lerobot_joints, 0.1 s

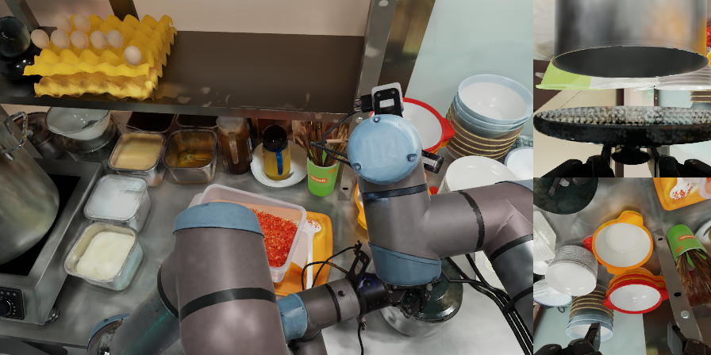R joints 102 -111 112 -128 -116 32, 452 -196 426, 62 -33 -71, 47 88 0, 70. L joints 13 -54 127 -249 -83 0, 307 -276 218, 34 -94 -5, 94 34 0, 38. Camera -16 7 957, 60 6 -80, 4 -100 -5
{"right_j1.pos": 101.7, "right_j2.pos": -110.8, "right_j3.pos": 111.8, "right_j4.pos": -128.1, "right_j5.pos": -116.3, "right_j6.pos": 31.7, "right_grip.pos": 80, "left_j1.pos": 13.3, "left_j2.pos": -53.9, "left_j3.pos": 126.8, "left_j4.pos": -249.4, "left_j5.pos": -83.1, "left_j6.pos": 0.2, "left_grip.pos": 44}

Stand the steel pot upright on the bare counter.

{"right_j1.pos": 101.7, "right_j2.pos": -110.8, "right_j3.pos": 111.8, "right_j4.pos": -128.1, "right_j5.pos": -116.3, "right_j6.pos": 31.7, "right_grip.pos": 80, "left_j1.pos": 13.0, "left_j2.pos": -53.5, "left_j3.pos": 126.7, "left_j4.pos": -249.8, "left_j5.pos": -82.8, "left_j6.pos": 0.2, "left_grip.pos": 0}
